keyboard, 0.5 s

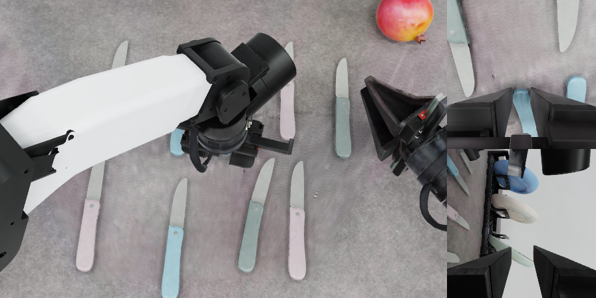R 178 586 337, -58 2 82, 0 -100 3, 24. L 13 710 317, 5 99 16, -97 1 25, 20. Camera 723, 2 91 41, 100 -2 0

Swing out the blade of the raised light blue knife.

R> w1 L> f1 x20
